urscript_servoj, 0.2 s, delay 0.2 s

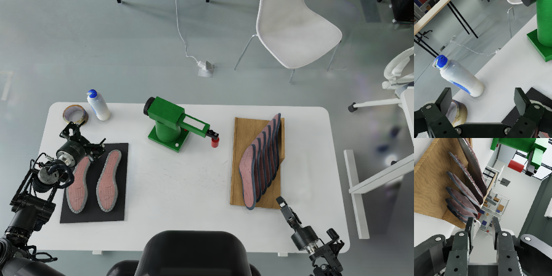R joints -27 -40 65 86 -73 -3 40, 300 -303 116, 88 44 -19, -3 44 90, 27. L joints -27 45 -53 -71 -33 8 16, 522 361 166, 83 -25 -50, -50 -71 -49, 87. Camera 67 -31 1179, 40 -1 -92, 2 -100 2
servoj([-0.4794, -0.6974, 1.1409, 1.5049, -1.2687, -0.0525, 0.7022]) # right
rq_move(178) # right
servoj([-0.4764, 0.7886, -0.9317, -1.2414, -0.5739, 0.1316, 0.2830]) # left
rq_move(0) # left

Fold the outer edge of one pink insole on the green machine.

servoj([-0.5732, -0.6629, 1.1087, 1.5753, -1.4892, -0.2475, 0.6337]) # right
rq_move(180) # right
servoj([-0.4586, 0.8606, -0.9502, -1.3364, -0.6654, 0.2676, 0.3608]) # left
